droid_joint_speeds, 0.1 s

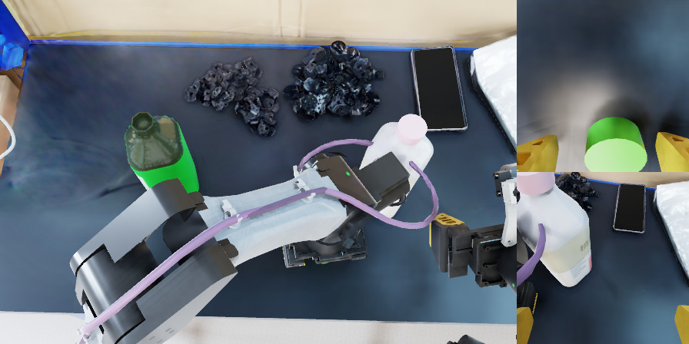R joints -26 30 40 -57 -26 -26, 189 -240 200, 75 13 -65, 18 -98 1, 90. L joints -56 114 73 -50 1 -64, 191 -60 13, -2 1 -100, 14 -99 -1, 60. Camera 1 -2 815, 37 4 -93, 1 -100 -4

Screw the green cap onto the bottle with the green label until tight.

[0.00, 0.00, 0.00, -0.01, 0.00, 0.00, 0.03, 0.00, -0.01, 0.00, 0.00, 0.00, 0.00, 0.36]
